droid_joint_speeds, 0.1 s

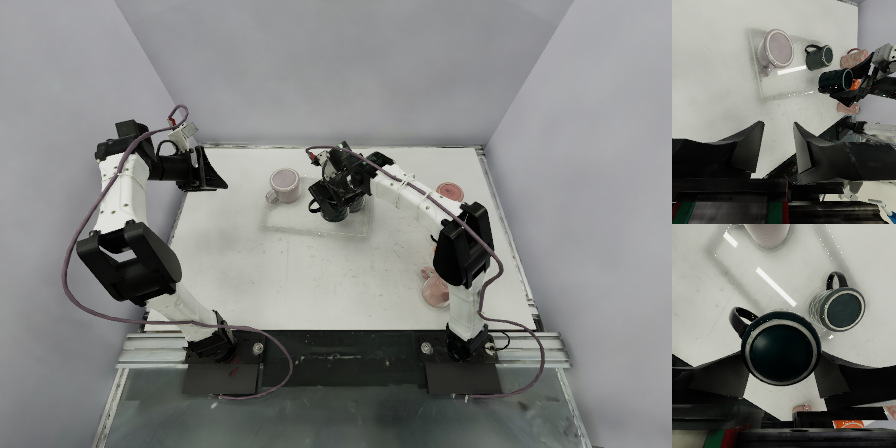R joints 39 117 106 -48 -3 -1, 373 8 153, 37 36 -86, 67 -74 -3, 84. L joints 21 102 99 -65 46 17, 381 332 242, 50 -58 -65, -24 -81 53, 46. Camera -112 12 858, 51 0 -86, 0 -100 0

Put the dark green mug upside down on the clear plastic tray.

[0.12, 0.53, 0.59, -0.07, 0.07, 0.11, 0.24, 0.00, 0.00, 0.00, 0.00, 0.00, 0.00, 0.45]
